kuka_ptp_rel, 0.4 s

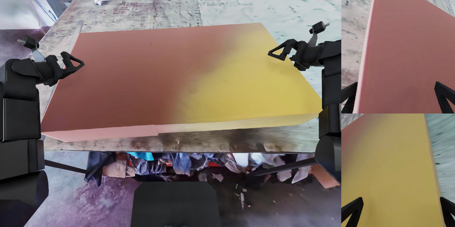R joints -34 31 -6 -61 -54 16 65, 699 -413 132, 70 37 -61, 7 -89 -45, 100. L joints 19 -30 11 86 53 2 -63, 635 402 137, 76 -25 -60, 6 -89 45, 100. Torso joints 0. Base. Camera 221 24 503, 50 1 -86, 0 -100 -1

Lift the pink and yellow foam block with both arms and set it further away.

R: PTP_REL {A1 -0.65, A2 1.08, A3 -0.97, A4 -1.41, A5 0.33, A6 -2.68, A7 2.10}
L: PTP_REL {A1 1.22, A2 -1.26, A3 1.20, A4 0.25, A5 -0.91, A6 3.05, A7 -2.43}
